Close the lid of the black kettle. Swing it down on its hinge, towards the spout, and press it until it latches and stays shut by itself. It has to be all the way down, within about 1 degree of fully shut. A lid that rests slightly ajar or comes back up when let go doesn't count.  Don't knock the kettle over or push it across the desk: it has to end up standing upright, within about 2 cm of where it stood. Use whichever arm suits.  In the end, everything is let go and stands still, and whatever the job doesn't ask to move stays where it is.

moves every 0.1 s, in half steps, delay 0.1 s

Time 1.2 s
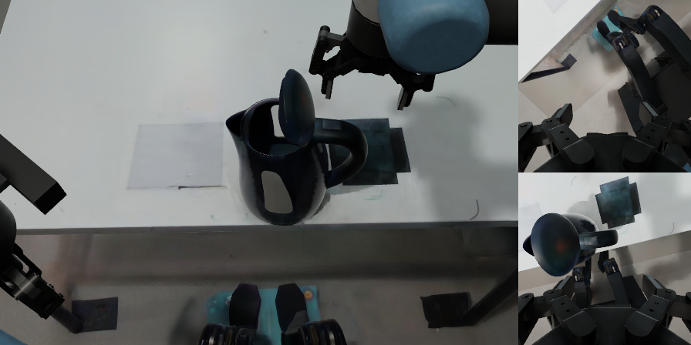C559 R531641365500600500599500484085 L440641300502600504578502437085

R462514529500490500500
R481510514
R491506507
R494506503
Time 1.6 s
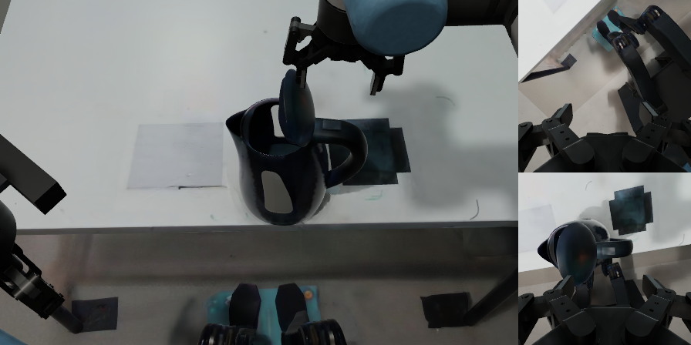C559 R528642367500600500599500487085 L440641300502600504578502437085

R496504502
R498504500
R498504500
R498504500
R498504500
R498504500
R500504500
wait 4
R490508503500500500460
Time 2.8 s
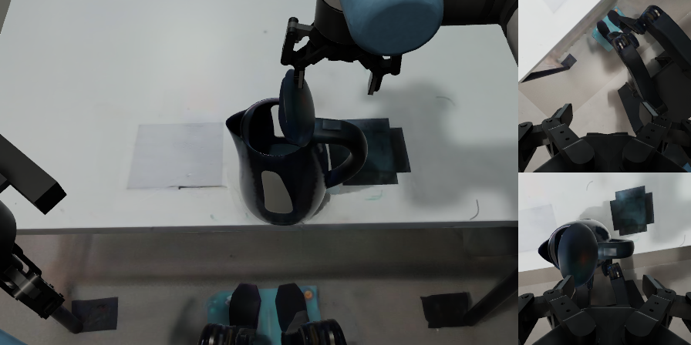C559 R528642368500600500599500487085 L440641300502600504578502437085

R481514508500500500460
R473518510500500500460
R467522513
R465522515500500500460
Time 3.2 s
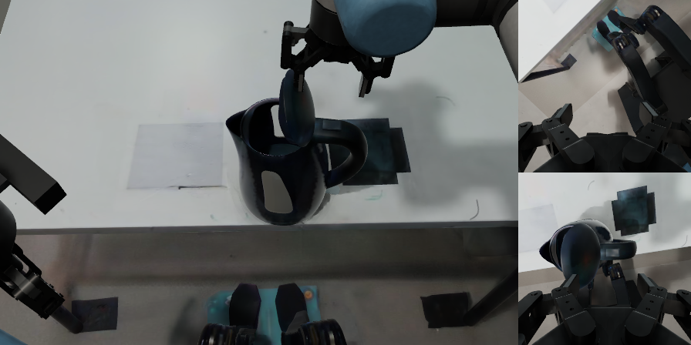C559 R526644368500600500599500488059 L440641300502600504578502437085

R465522515500500500460
R463522517500500500460
R461522517500502500460
R463522517500502500465
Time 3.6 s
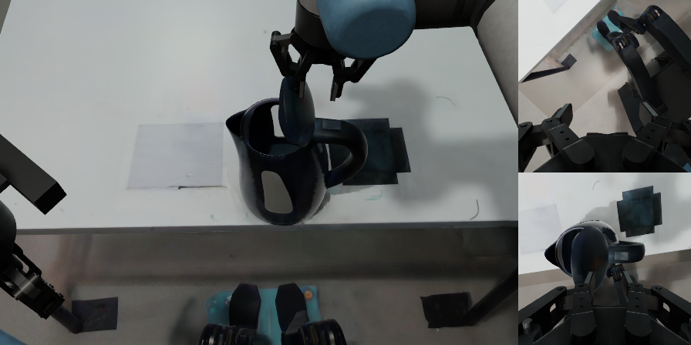C559 R521646370500600500599500488022 L440641300502600504578502437085

R461522515500502500478
R461524515500500500491
R463524515500500502495
R461524515
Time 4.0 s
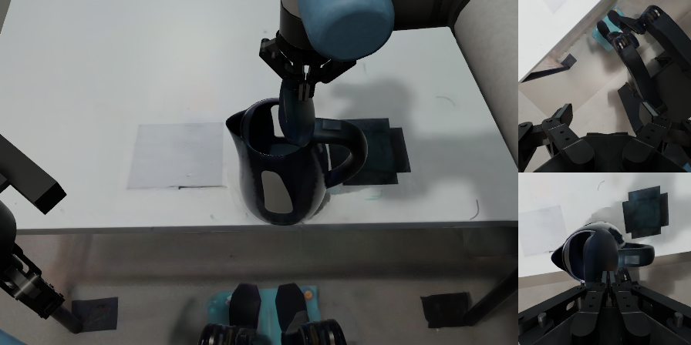C559 R517649372500600500599500488001 L440641300502600504578502437085

R461524513
R461524511
R461526509
R461528507
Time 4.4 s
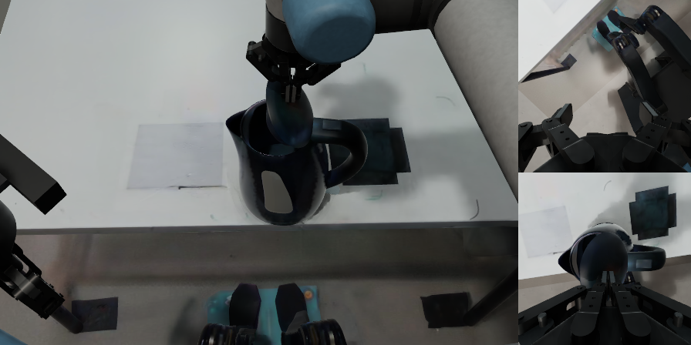C559 R512652374500600500599500488001 L440641300502600504578502437085

R462528507
R464528505
R466528505
R468526505
